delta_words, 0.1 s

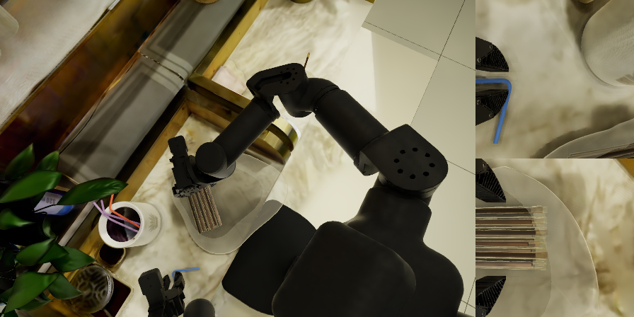R -140 922 155, 0 100 0, 94 0 34, 90. L -208 928 -134, -13 92 37, 94 0 33, 23. Camera 950, 0 96 27, 100 0 0

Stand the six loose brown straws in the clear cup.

R right 0 open 1 L right 1 down 3 tipaway 0 close 1
